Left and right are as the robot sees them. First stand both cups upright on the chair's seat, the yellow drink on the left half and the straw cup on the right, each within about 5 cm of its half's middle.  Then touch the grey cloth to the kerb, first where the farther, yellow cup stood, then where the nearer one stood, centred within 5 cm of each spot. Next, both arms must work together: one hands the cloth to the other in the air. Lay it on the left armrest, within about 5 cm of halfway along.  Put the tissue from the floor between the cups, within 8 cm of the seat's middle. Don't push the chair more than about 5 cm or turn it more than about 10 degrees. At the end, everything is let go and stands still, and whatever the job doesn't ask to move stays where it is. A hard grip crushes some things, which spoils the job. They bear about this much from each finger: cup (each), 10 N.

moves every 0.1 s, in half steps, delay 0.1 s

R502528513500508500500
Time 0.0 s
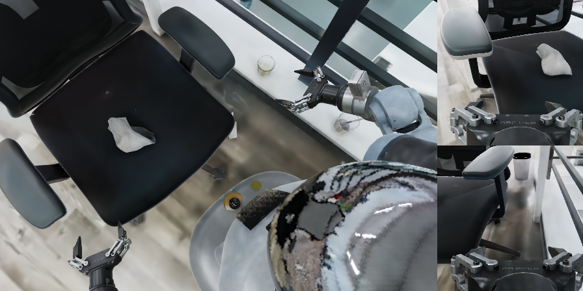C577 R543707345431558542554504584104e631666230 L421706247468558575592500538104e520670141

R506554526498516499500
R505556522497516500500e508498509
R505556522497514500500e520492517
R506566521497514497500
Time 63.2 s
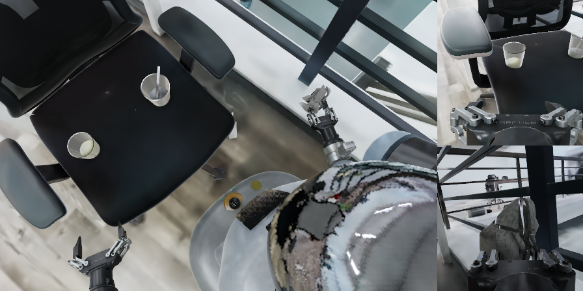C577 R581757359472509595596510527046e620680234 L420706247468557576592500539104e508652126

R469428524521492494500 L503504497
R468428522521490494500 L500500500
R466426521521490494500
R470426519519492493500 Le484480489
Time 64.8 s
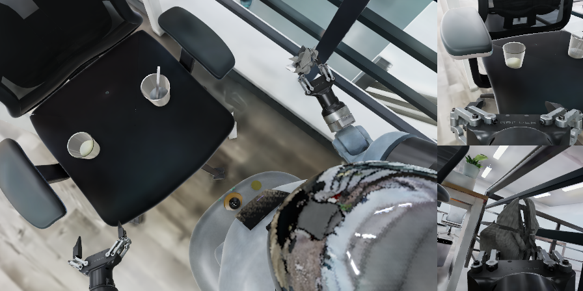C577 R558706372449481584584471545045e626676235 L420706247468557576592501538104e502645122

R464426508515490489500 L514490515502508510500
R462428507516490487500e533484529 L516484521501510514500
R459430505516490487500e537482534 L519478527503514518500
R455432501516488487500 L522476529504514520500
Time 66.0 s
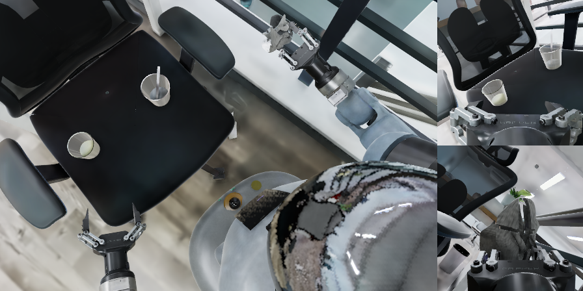C577 R531671372426479564559435547045e637671250 L431693263471539587592537514104e497641120

R436454477517486483500 L533460547507522532500e480518504
R434458475517486483500 L533460547508522531500
R434464472517488483500 L532458549508522531500
R432468468516488482500 L532460549505522531500
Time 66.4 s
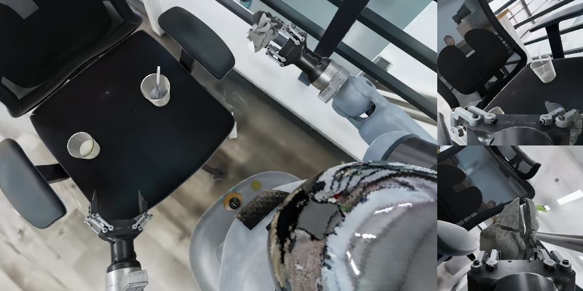C577 R519664368419483556546423543045e639671257 L438685272477529593582557502104e492644121

R429472466516486482500 L534458550507522532500
R429474463516486482500 L535458548508522533500
R430480461514488483500 L535460546507522532500
R432482460514488483500 L533458547508524531500
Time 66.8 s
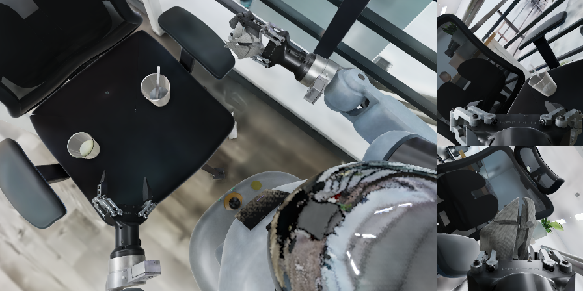C577 R505660362413490548531413538044e639672266 L444678281486521597566575493104e483648123

R430488459514488483504 L529462540506520526500
R431490457514488483500 L521470534506516524500
R433492456514486483500 L521472531505514522500
R434494457514488483500 L521474531505516522500
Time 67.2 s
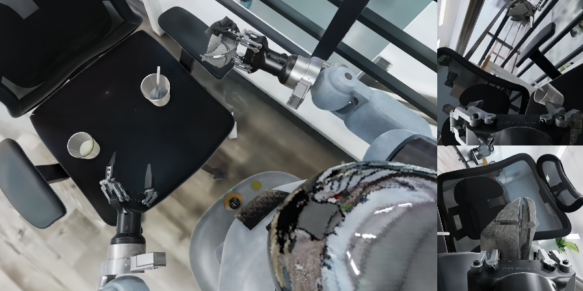C577 R490659353408498539515406531043e637675278 L451670290497515599547587488104e471651127

R434498457513488485500e473520553 L521474531505516522500
R434498454512488486500e467522554 L521474531503514521500
R437500457513488485500 L521474531503514521500
R441500458513488488500 L521474528504514520500
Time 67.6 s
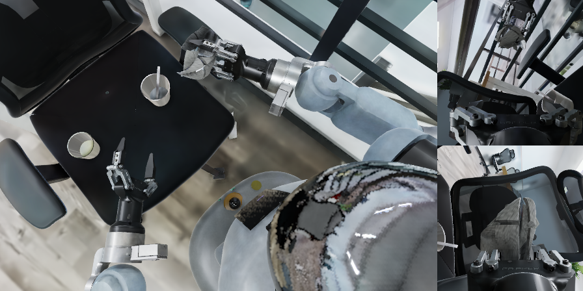C577 R479660346406506534503403525043e632677287 L454666295504513599534593486104e463653130

R449498464512490489500 L518480526504512517500e465512523
R459502471508494491500 L513486519504510514500e473512519
R476496482507496495500 L507490511502506507500
R480498486504496495500 L505492510502504507500
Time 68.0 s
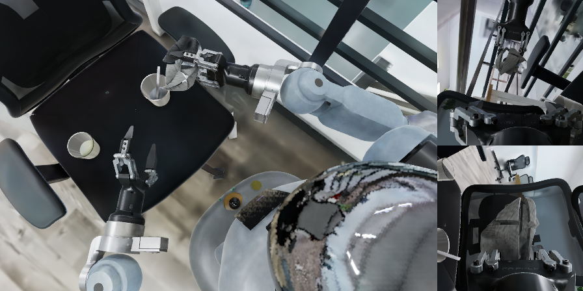C577 R470661340405511529494402519043e626680296 L458662300511511599522597487104e455655134

R480500486504496495500 L507492511501504508500
R480498486505496497500 L505492512501506508500
R484498489505496497500 L505492510501506508500
R487498491 L503496508500504506500
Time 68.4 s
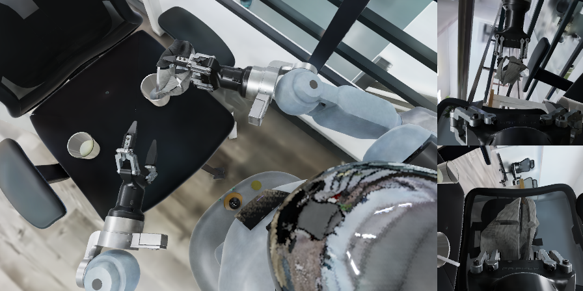C577 R467661338405513528491402516043e623681299 L459660302513511598517598486104e452655136

R488500492503498497500 L502496507502502504500
R488502492 L502496507500502506500
R488500492503498497500 L502496507
R488500492503498497500 L503496505500504506500
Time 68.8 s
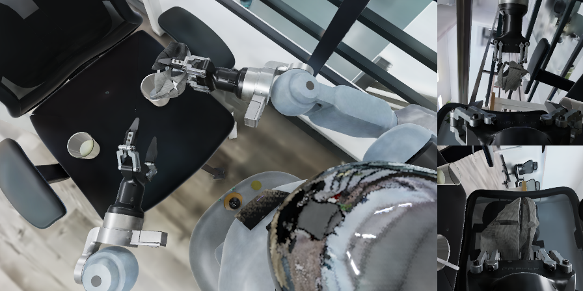C577 R464662336405515527489402515043e621682301 L460659303514512598513598487104e449656138

R493498496 L503496503
hold
R500500500503498500504
hold
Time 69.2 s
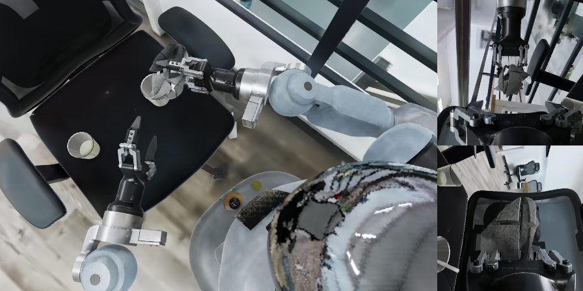C577 R464662335405515526488402514042e620683302 L461659303516511598512598487104e448655139

hold
hold
hold
hold
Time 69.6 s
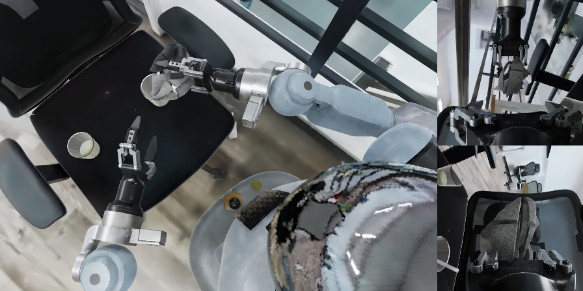C577 R464662335405515526488402514042e620683302 L460659303516512598511598487104e448656139

hold
hold
L505504531
L510506559
L510506553
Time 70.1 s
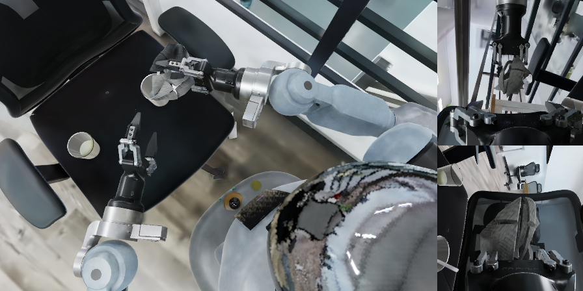C577 R464662335405515526488402513041e620682302 L461660307515512598511598486104e446659142

L510504556
L511508564
L513504559
L510502550
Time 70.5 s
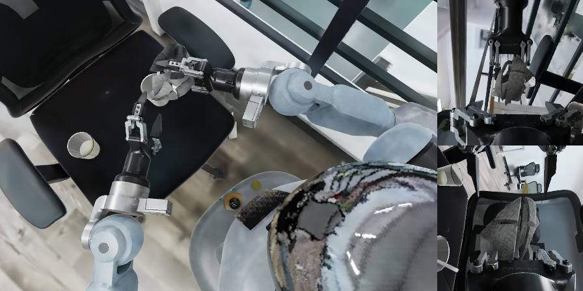C577 R464662335405515526488402513041e620682302 L463661320516512598511598487104e442672157

L508504543
L506506536
L505504522
L503504518498498499494
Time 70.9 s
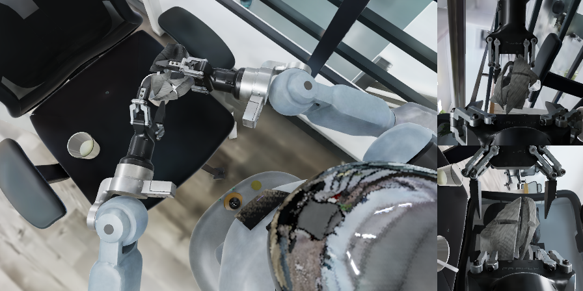C577 R464662335405515526488402513041e620682302 L464662327516511598511598487104e442678166

L503504518500498500494
L506504518501500498491
L504504514500500500494
L504502514
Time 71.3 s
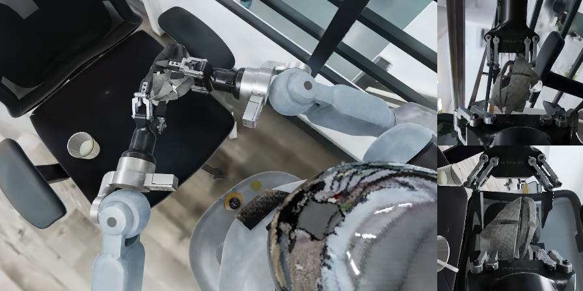C577 R464662335405515526488402513041e620682302 L464662330515511598512599487095e442681170

L504502514
L502504513
L504504511
L502504507498500499494
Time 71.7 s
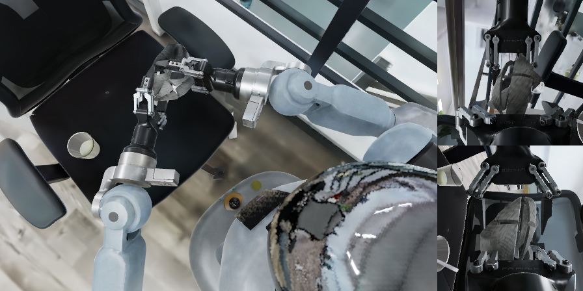C577 R464662335405515526488402513041e620682302 L465662333515511598511599487094e442682173

L503502503498500499494
L500502500500500500488
L503500500500500500488
L503502500500500500488
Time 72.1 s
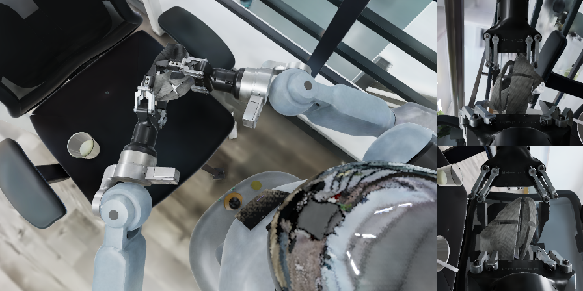C577 R464662335405515526488402513041e620682302 L465662333515511598511598487084e442683173

L500502500500500500488
L503502500500500500488
L503502500500500500488
L503502500500500500488
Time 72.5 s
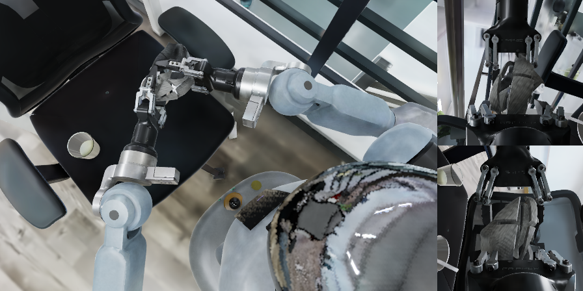C577 R464662336405515526488402513041e620682302 L465662333515511598511599487068e442683173

R500498500500500500504 L500500500500500500488
L500502500498500499488
R498496499 L500502500498502499488
R498496499 L503504500500502500488
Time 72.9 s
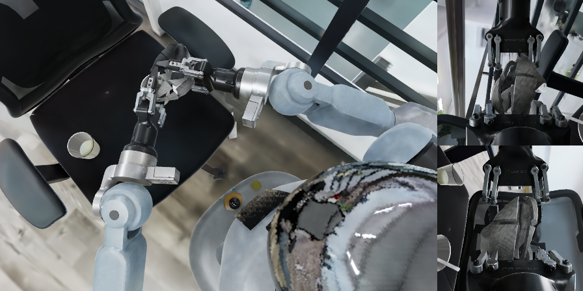C577 R464662336405516526487402513040e620682302 L465661333515511598512598488053e442683173

R498496499 L501506498500500500488
R498496499 L503508500498500499488
R500494500 L506508500498502499488
R500494500 L506506500497502500488
